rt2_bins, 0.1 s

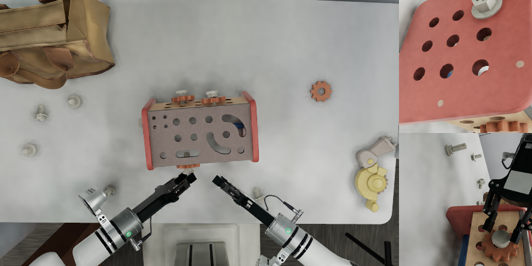R 281 -46 127, 54 77 -34, 28 22 94, 61. L 288 38 121, 47 -74 -48, 15 -47 87, 37. Camera 489 4 858, -13 0 -99, 0 -100 0

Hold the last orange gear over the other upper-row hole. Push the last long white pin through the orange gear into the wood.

0 129 121 127 134 134 117 2 120 134 130 132 126 127 95
